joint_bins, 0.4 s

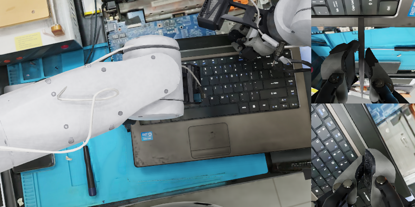R joints -45 -50 44 -86 -33 -24 73, 448 -181 60, 11 35 -93, 82 -56 -11, 0. L joints 8 -79 11 -84 25 -19 -84, 375 49 81, 8 21 -97, -99 12 -5, 6. Camera 239 13 896, 15 -3 -99, -18 -98 0

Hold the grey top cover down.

131 130 123 128 130 129 125 0 120 126 138 128 121 131 135 0
